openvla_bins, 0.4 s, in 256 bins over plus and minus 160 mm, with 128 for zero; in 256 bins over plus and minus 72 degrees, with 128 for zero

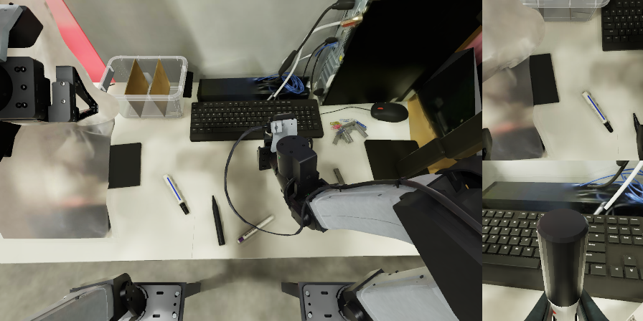R 73 -64 573, -20 -64 74, 98 -17 12, 16. L -271 -78 319, -1 -2 100, 100 -2 1, 98. Camera 572, 0 -47 -88

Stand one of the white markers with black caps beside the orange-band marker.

128 132 135 128 128 128 27 128 128 128 128 128 128 255
